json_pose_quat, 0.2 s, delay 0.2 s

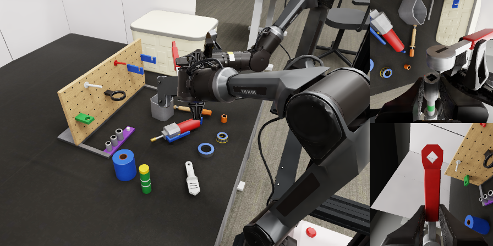R 323 -21 275, 84 54 3, 19 -24 -95, 20. L 254 26 244, 23 -80 -55, 23 -50 84, 22. Camera 50 620 639, 29 -71 -64, -93 -38 1
{"right": {"position": [0.323, -0.021, 0.275], "rotation": [0.570, -0.656, 0.234, -0.436], "gripper": 0.020}, "left": {"position": [0.254, 0.026, 0.244], "rotation": [0.474, 0.865, 0.157, 0.049], "gripper": 0.022}}

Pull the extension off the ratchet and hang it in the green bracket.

{"right": {"position": [0.327, -0.023, 0.278], "rotation": [0.569, -0.651, 0.237, -0.442], "gripper": 0.000}, "left": {"position": [0.246, 0.023, 0.244], "rotation": [0.477, 0.865, 0.150, 0.035], "gripper": 0.000}}
